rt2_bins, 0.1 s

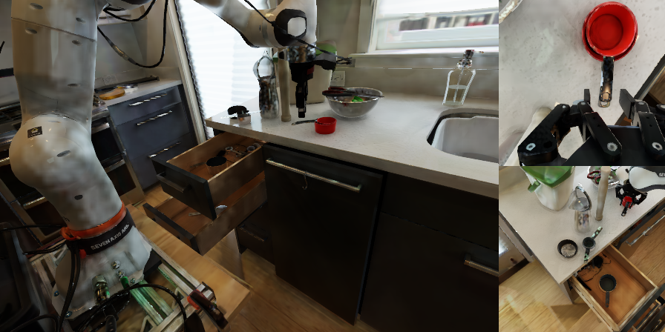R 659 -134 71, 3 2 -100, -90 -43 -3, 40. Camera -64 -567 365, 61 61 -51, 65 -75 -13

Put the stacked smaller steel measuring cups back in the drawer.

0 127 128 129 127 128 128 139
